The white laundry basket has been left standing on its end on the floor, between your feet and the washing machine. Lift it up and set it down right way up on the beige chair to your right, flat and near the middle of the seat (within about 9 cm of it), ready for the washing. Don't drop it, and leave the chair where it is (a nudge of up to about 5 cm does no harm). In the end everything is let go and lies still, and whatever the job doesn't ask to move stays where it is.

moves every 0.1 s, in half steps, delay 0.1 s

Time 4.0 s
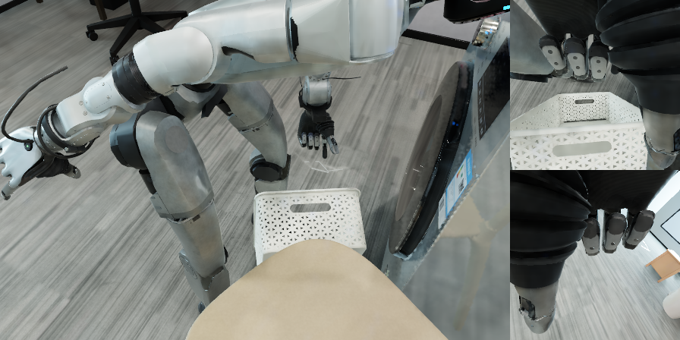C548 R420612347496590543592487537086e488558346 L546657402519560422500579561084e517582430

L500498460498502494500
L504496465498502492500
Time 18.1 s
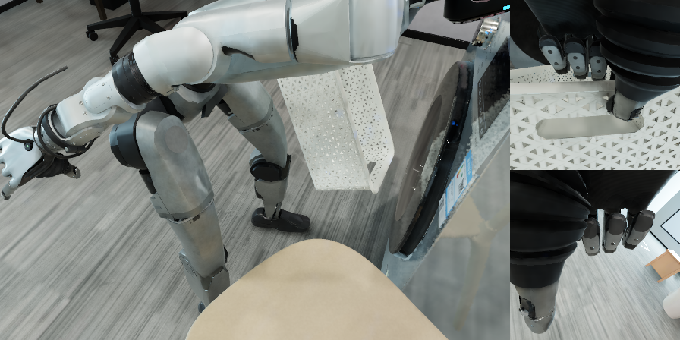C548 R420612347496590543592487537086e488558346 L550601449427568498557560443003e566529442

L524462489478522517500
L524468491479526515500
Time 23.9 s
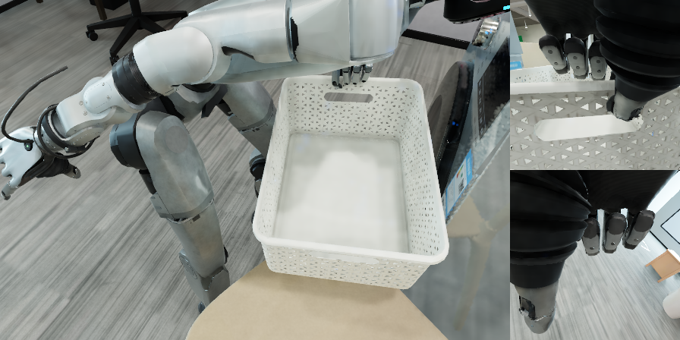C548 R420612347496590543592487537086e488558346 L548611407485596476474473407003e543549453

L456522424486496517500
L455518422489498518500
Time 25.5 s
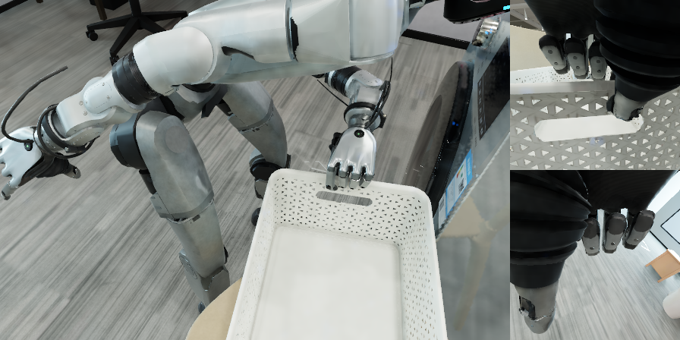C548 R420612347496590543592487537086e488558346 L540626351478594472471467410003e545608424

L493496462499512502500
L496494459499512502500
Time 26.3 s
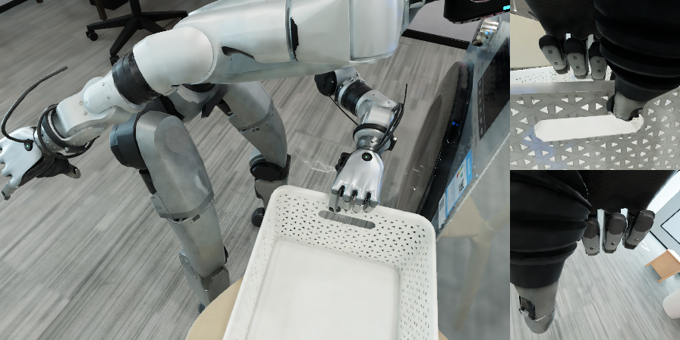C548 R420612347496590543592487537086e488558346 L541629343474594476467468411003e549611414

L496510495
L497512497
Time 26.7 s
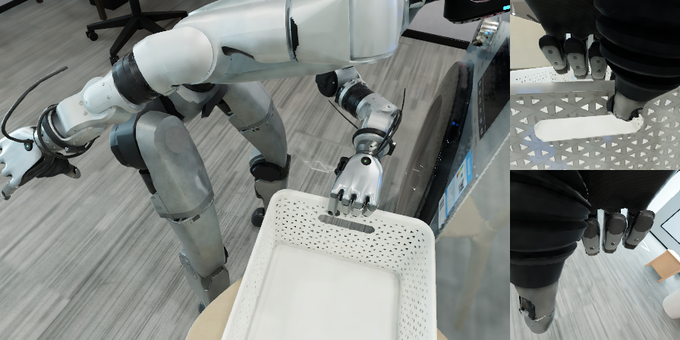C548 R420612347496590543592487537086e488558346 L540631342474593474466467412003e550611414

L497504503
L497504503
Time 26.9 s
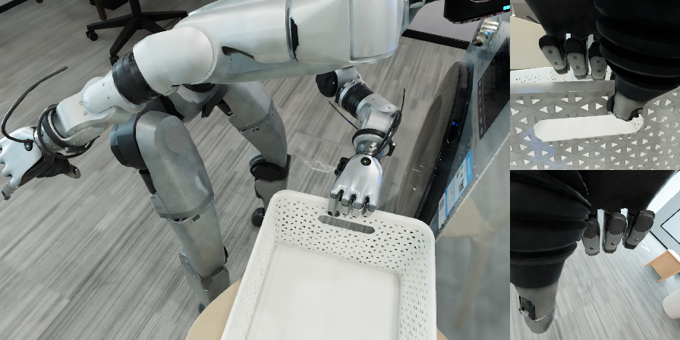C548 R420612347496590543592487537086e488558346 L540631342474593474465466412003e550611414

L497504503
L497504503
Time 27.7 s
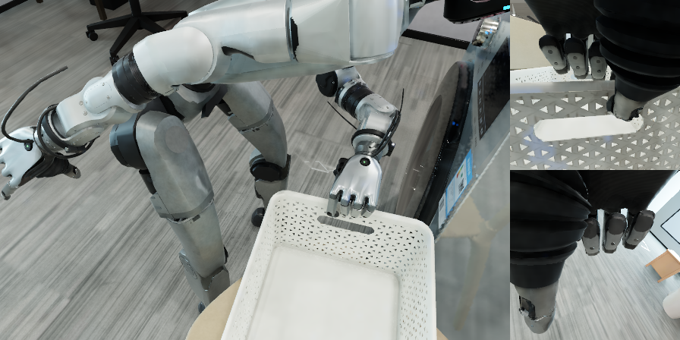C548 R420612347496590543592487537086e488558346 L540631342475593474466466412003e550611414

L502502501502500499540
L502500499500500500540
L502500499500500500540
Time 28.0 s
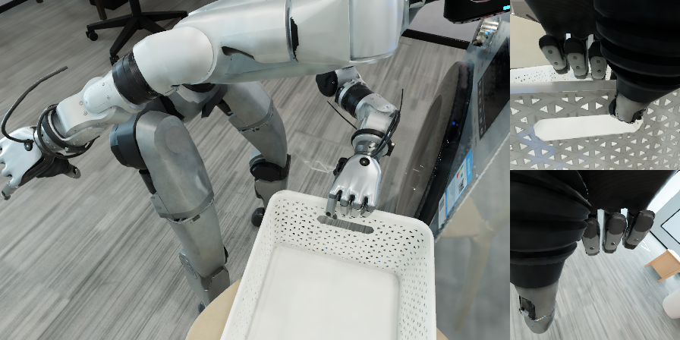C548 R420612347496590543592487537086e488558346 L540631342475594475465467412022e550611414

L502500499500500500540
L502500499500500500533
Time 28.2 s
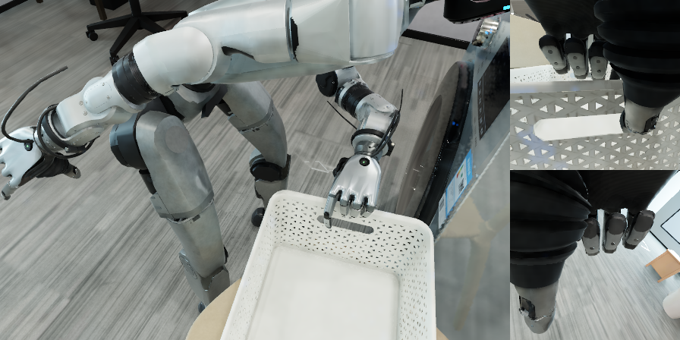C548 R420612347496590543592487537086e488558346 L540631342475594475465467412042e550611414

L502500499500500500516
L502500499500500500505
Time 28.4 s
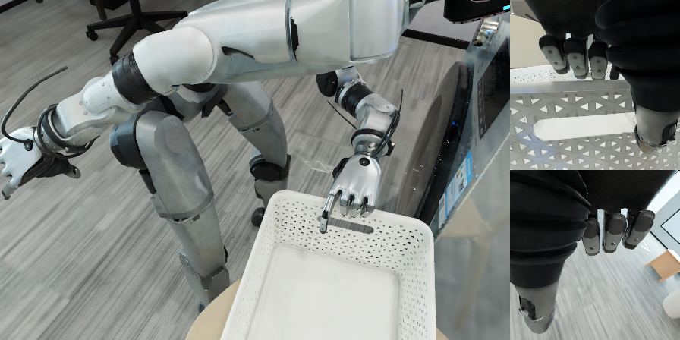C548 R420612347496590543592487537086e488558346 L540631342475594475465467412072e550611414

hold
hold
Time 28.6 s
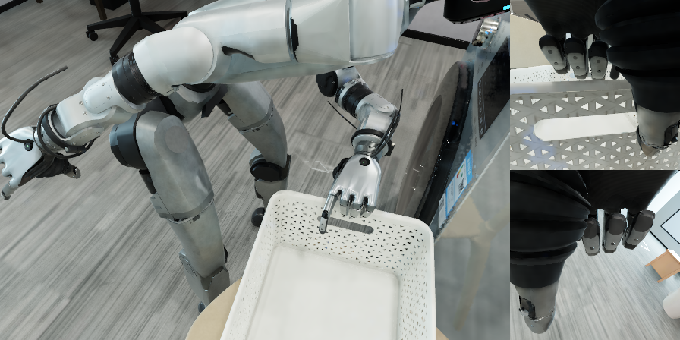C548 R420612347496590543592487537086e488558346 L540631342475594475465467412074e550611414

hold
L501478502493498504508
L502456506486498508508
L506434521476496511505
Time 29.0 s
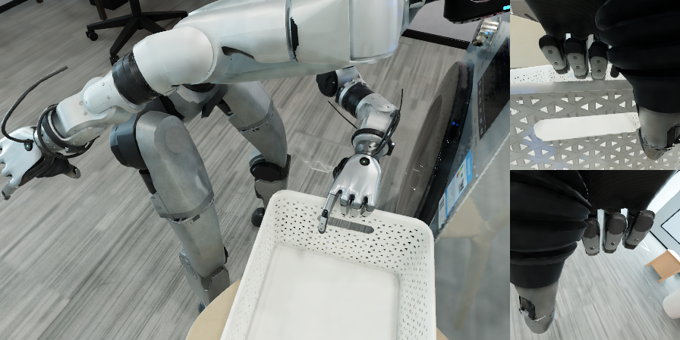C548 R420612347496590543592487537086e488558346 L540630343475593475465467412079e550611415

L510426533471496513500
L513434536472496511500
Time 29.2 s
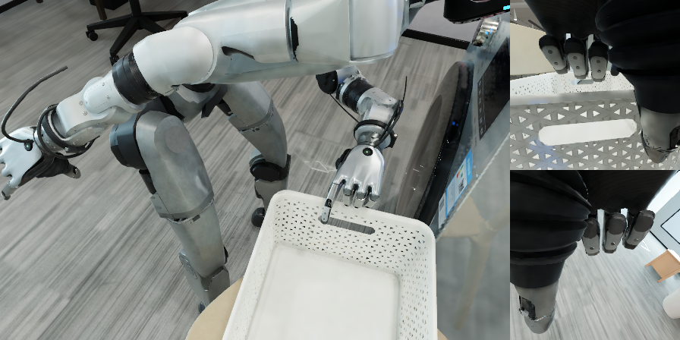C548 R420612347496590543592487537086e488558346 L541627344474592472466464413080e550611416

L511448530478498509500
L509462522481498508500
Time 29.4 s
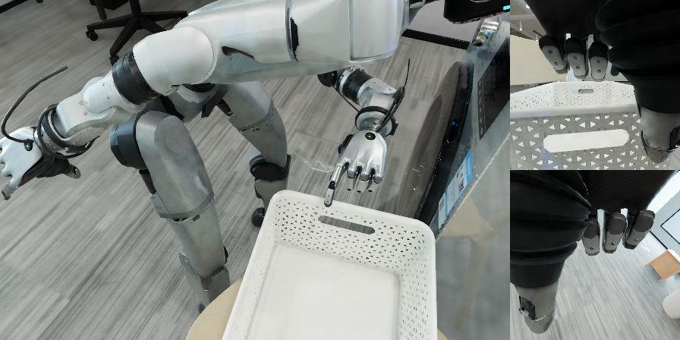C548 R420612347496590543592487537086e488558346 L542623348471589466468457415080e550610422

L507470517483498507500
L506474513487498506500
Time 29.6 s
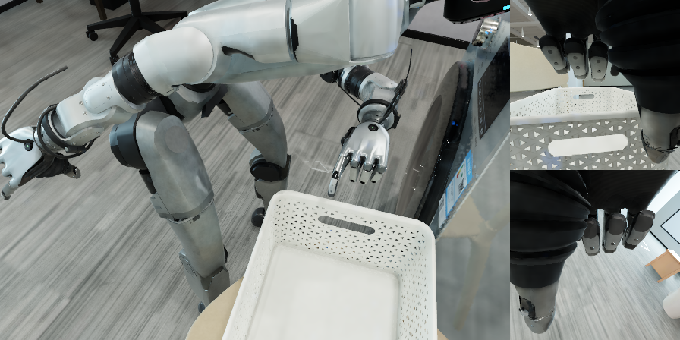C548 R420612347496590543592487537086e488558346 L543620351470587462469453417080e551608425

L505476511489498505500
L503476511489498505500
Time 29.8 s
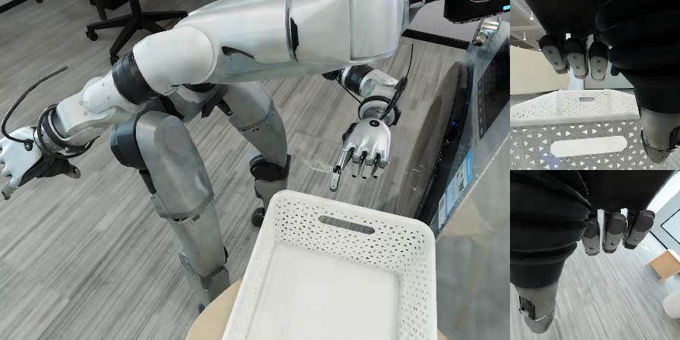C548 R420612347496590543592487537086e488558346 L544619352470586460470451418080e551608427

L503478511489498505500
L503478511489500503500
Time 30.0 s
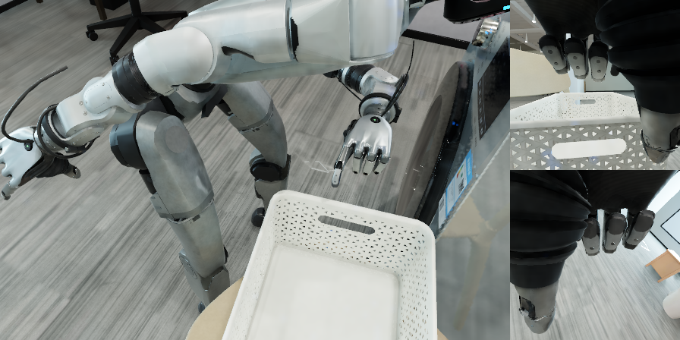C548 R420612347496590543592487537086e488558346 L544618353469585458471450419080e551607428

L502480508490500503500
L501484502492500502500
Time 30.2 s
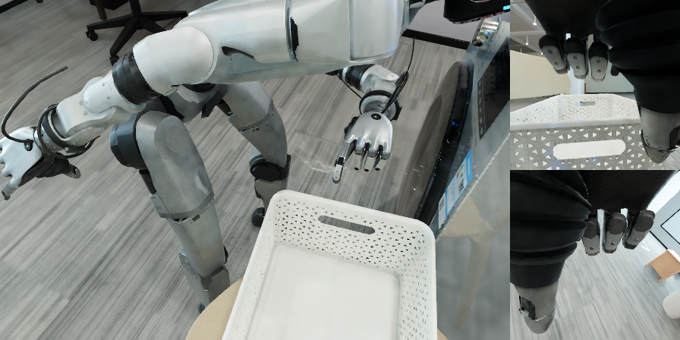C548 R420612347496590543592487537086e488558346 L545618354469585457471448419080e551606429

L499486498493500504500
L498488499495500504500
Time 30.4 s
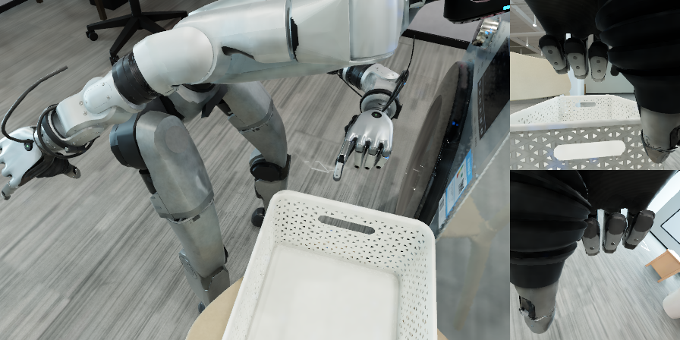C548 R420612347496590543592487537086e488558346 L545617355469584456471448420080e552606430

L498488499495500504500
L498490499
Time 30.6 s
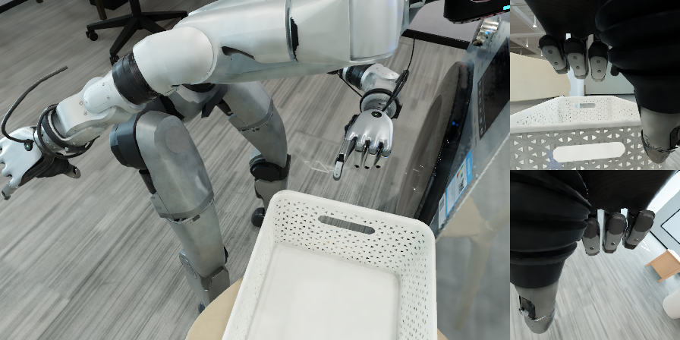C548 R420612347496590543592487537086e488558346 L545617355468584456472447420080e552606430

L499490498
L500494500
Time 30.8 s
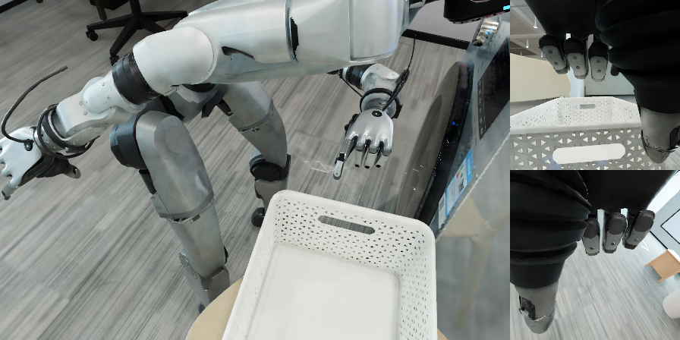C548 R420612347496590543592487537086e488558346 L545617355468584456472447420080e552606430

hold
hold
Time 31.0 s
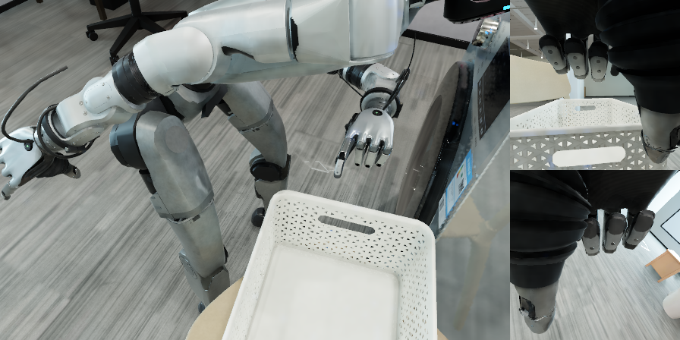C548 R420612347496590543592487537086e488558346 L545616355467583455472446421080e552606430

hold
hold
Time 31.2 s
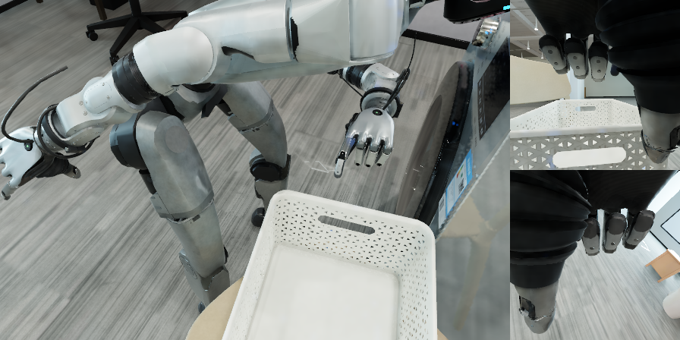C548 R420612347496590543592487537086e488558346 L545616355467583454472445421080e552606430

hold
hold
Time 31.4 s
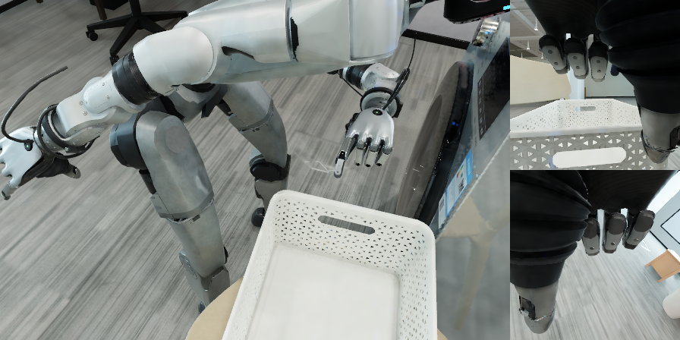C548 R420612347496590543592487537086e488558346 L545616355467583454472445421080e552606430

hold
hold
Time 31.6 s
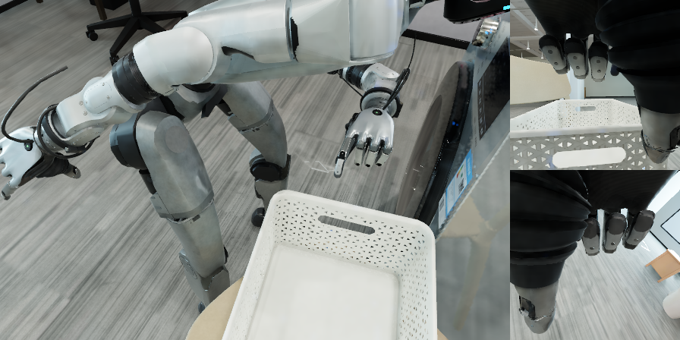C548 R420612347496590543592487537086e488558346 L545616355467583454472445421080e552606430

hold
hold
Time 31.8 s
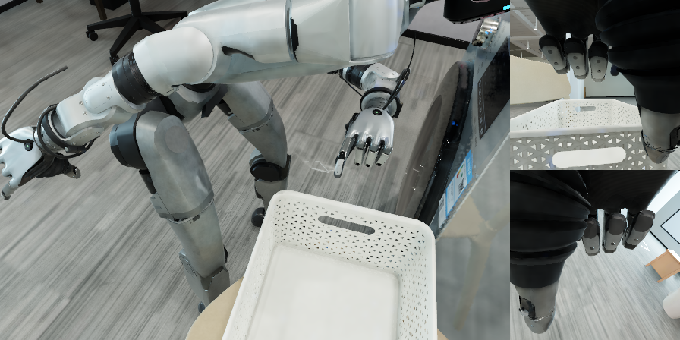C548 R420612347496590543592487537086e488558346 L545616355467583454472445421080e552606430

hold
hold
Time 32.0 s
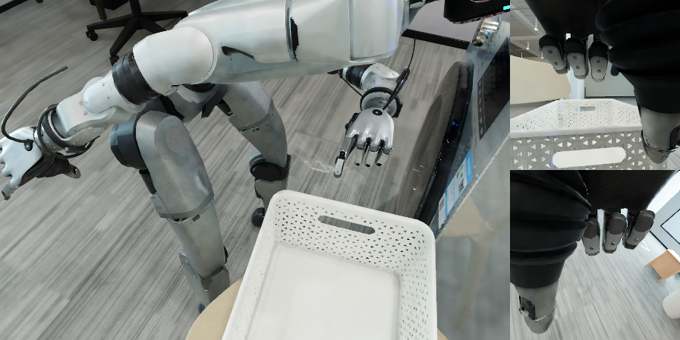C548 R420612347496590543592487537086e488558346 L545616355467583454472445421080e552606430

hold
hold
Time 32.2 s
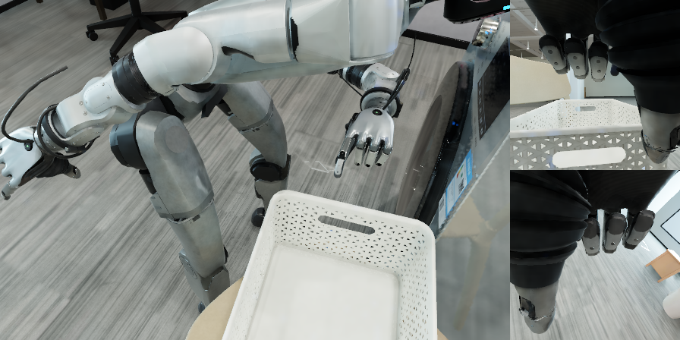C548 R420612347496590543592487537086e488558346 L545616355467583454472445421080e552606430

done
